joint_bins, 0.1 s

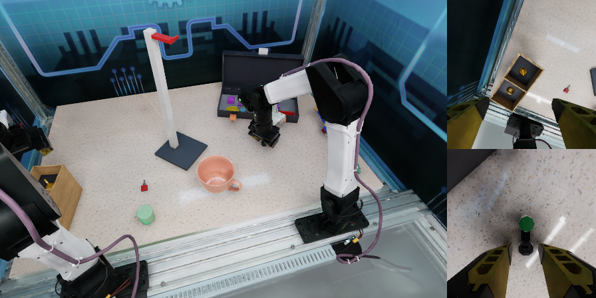R joints 18 110 68 -43 14 72, 349 -238 18, 14 -21 -97, -82 -57 0, 42. L joints 28 83 86 -78 2 5, 261 435 228, 23 10 -97, 37 -93 0, 93. Camera -225 73 694, 64 -17 -75, -26 -96 0

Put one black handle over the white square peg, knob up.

128 128 128 128 128 128 114 128 128 128 128 128 128 255
